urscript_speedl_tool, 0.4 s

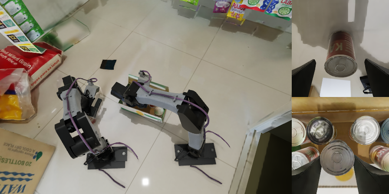R -36 784 419, 23 74 63, 93 3 -38, 53. L -326 818 350, 5 98 18, 94 1 -34, 83. Camera 900, -1 88 48, 100 2 0

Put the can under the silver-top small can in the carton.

speedl(in_tool([-0.009, 0.001, 0.033, 0.04, 0.00, 0.01]), a=5) # right
rq_move(141) # right
speedl(in_tool([0.001, -0.001, -0.001, 0.00, 0.00, 0.00]), a=5) # left
rq_move(13) # left
